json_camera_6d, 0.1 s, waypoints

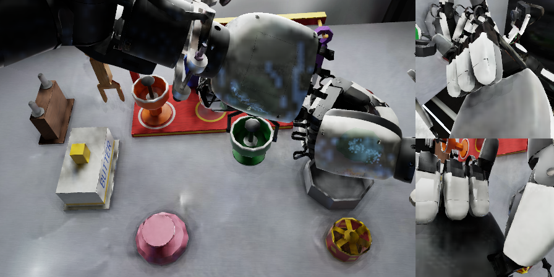R 178 -55 495, 2 -20 98, 100 -4 -3, 39, tips 44 105 69, 46 40 75, 27 74 5, 40 74 -9, 51 73 -27. L 60 -44 436, 3 62 79, 97 17 -18, 27, tips 36 -99 69, 35 -45 71, 12 -75 5, 24 -76 -10, 38 -77 -26. Camera 491, -5 -56 -82
{"right": {"position": [0.178, -0.055, 0.495], "rotation": [-0.043, -0.980, -0.195, 0.999, -0.039, -0.027], "gripper": 0.039, "thumb": [0.044, 0.105, 0.069], "index": [0.046, 0.040, 0.075], "middle": [0.027, 0.074, 0.005], "ring": [0.040, 0.074, -0.009], "little": [0.051, 0.073, -0.027]}, "left": {"position": [0.060, -0.044, 0.436], "rotation": [0.242, -0.768, 0.593, 0.970, 0.170, -0.176], "gripper": 0.027, "thumb": [0.036, -0.099, 0.069], "index": [0.035, -0.045, 0.071], "middle": [0.012, -0.075, 0.005], "ring": [0.024, -0.076, -0.010], "little": [0.038, -0.077, -0.026]}}

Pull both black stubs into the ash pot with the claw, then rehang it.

{"right": {"position": [0.177, -0.066, 0.502], "rotation": [-0.040, -0.982, -0.187, 0.999, -0.036, -0.025], "gripper": 0.035, "thumb": [0.043, 0.106, 0.069], "index": [0.046, 0.040, 0.075], "middle": [0.027, 0.074, 0.005], "ring": [0.040, 0.074, -0.009], "little": [0.051, 0.073, -0.027]}, "left": {"position": [0.066, -0.005, 0.424], "rotation": [0.340, -0.742, 0.578, 0.940, 0.249, -0.233], "gripper": 0.007, "thumb": [0.036, -0.099, 0.069], "index": [0.035, -0.045, 0.071], "middle": [0.012, -0.075, 0.005], "ring": [0.024, -0.076, -0.010], "little": [0.038, -0.077, -0.026]}}
